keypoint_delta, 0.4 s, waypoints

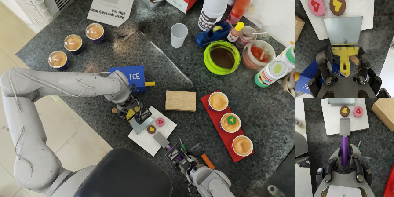R 122 1110 53, -46 74 49, 73 0 68, 21. L -70 1124 237, 24 94 -22, -74 3 -67, 76. Camera 1174, 0 97 26, 100 0 0

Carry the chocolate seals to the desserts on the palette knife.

R493508506517500516485500487 L502505498531499529469501474
